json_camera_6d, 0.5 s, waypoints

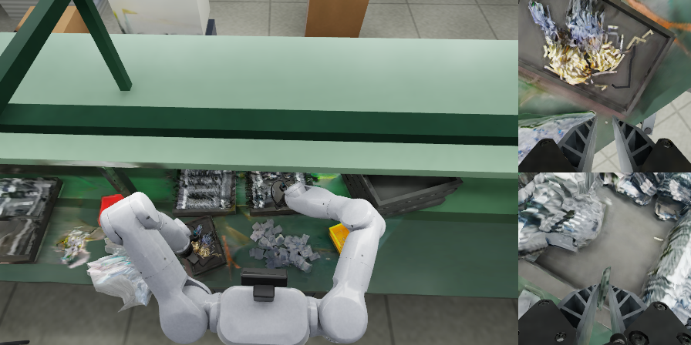R 122 129 1444, -10 14 98, 84 -52 16, 8. L -291 350 1284, 0 52 86, 75 56 -35, 15. Camera 1382, -1 -52 -86
{"right": {"position": [0.122, 0.129, 1.444], "rotation": [-0.535, -0.842, 0.066, 0.838, -0.520, 0.164], "gripper": 0.008}, "left": {"position": [-0.291, 0.350, 1.284], "rotation": [0.661, -0.643, 0.386, 0.750, 0.564, -0.345], "gripper": 0.015}}

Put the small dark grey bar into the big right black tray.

{"right": {"position": [0.129, 0.121, 1.452], "rotation": [-0.849, -0.527, 0.019, 0.520, -0.831, 0.199], "gripper": 0.000}, "left": {"position": [-0.291, 0.350, 1.284], "rotation": [0.662, -0.643, 0.386, 0.750, 0.565, -0.345], "gripper": 0.016}}
